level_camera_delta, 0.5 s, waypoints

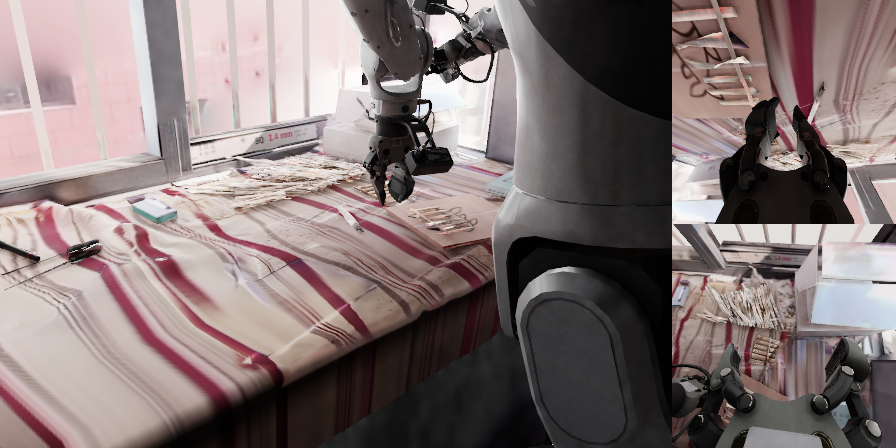R 168 173 1128, -63 56 54, 66 3 75, 121. L 96 346 909, 1 100 0, -92 0 -39, 17. Camera 397, 0 40 92, 100 -1 0

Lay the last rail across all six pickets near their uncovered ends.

L435508517501508500501
